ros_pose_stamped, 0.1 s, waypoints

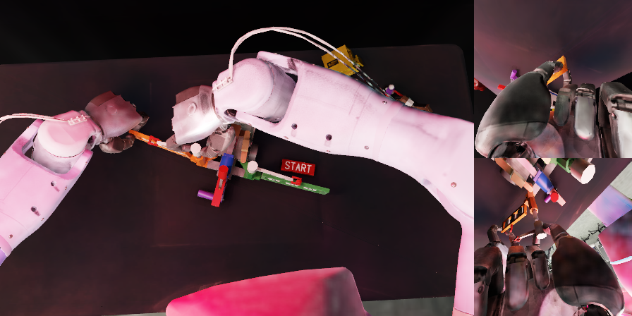R 422 80 186, -15 9 -98, -40 -91 -3, 16, tips -49 -76 197, -45 -100 197, -28 -75 101, -8 -76 93, 11 -84 84. L 504 219 63, 2 -2 -100, 88 -48 2, 7, tips -43 87 190, -42 101 189, -28 79 97, -7 80 91, 12 87 82. Camera 240 24 946, 20 -2 -98, -11 -99 0
right_pose: {position: {x: 0.4215, y: 0.0803, z: 0.1863}, orientation: {x: -0.975, y: 0.204, z: 0.082, w: 0.030}}
right_gripper: {position: 0.0161}
right_thumb: {thumb_x: -0.0487, thumb_y: -0.0761, thumb_z: 0.1968}
right_index: {index_x: -0.0454, index_y: -0.1003, index_z: 0.1967}
right_middle: {middle_x: -0.0282, middle_y: -0.0746, middle_z: 0.1009}
right_ring: {ring_x: -0.0083, ring_y: -0.0757, ring_z: 0.0926}
right_little: {little_x: 0.0113, little_y: -0.0839, little_z: 0.0837}
left_pose: {position: {x: 0.5039, y: 0.2192, z: 0.0634}, orientation: {x: 0.861, y: 0.508, z: 0.001, w: 0.013}}
left_gripper: {position: 0.0065}
left_thumb: {thumb_x: -0.0426, thumb_y: 0.0875, thumb_z: 0.1902}
left_index: {index_x: -0.0423, index_y: 0.1013, index_z: 0.1889}
left_middle: {middle_x: -0.0276, middle_y: 0.0788, middle_z: 0.0966}
left_ring: {ring_x: -0.0069, ring_y: 0.0802, ring_z: 0.0907}
left_little: {little_x: 0.0124, little_y: 0.0867, little_z: 0.0822}

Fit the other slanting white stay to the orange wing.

right_pose: {position: {x: 0.4215, y: 0.0804, z: 0.1866}, orientation: {x: -0.975, y: 0.204, z: 0.081, w: 0.030}}
right_gripper: {position: 0.0000}
right_thumb: {thumb_x: -0.0487, thumb_y: -0.0760, thumb_z: 0.1968}
right_index: {index_x: -0.0454, index_y: -0.1002, index_z: 0.1967}
left_pose: {position: {x: 0.4971, y: 0.2223, z: 0.0759}, orientation: {x: 0.849, y: 0.527, z: 0.038, w: -0.011}}
left_gripper: {position: 0.0000}
left_middle: {middle_x: -0.0278, middle_y: 0.0789, middle_z: 0.0964}
left_ring: {ring_x: -0.0069, ring_y: 0.0801, ring_z: 0.0908}
